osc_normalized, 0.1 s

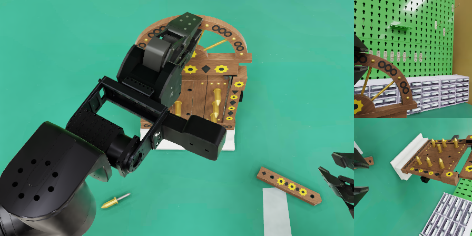R 423 -204 185, 68 45 -58, 65 -73 21, 27. L 559 39 373, 86 -51 1, 0 -2 -100, 20. Camera 140 55 832, 50 0 -86, 1 -100 0

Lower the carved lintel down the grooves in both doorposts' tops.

[0.000, 0.000, 0.000, 0.000, 0.000, 0.000, 0.46, -0.001, -0.001, -0.007, 0.000, 0.000, 0.000, 1.00]
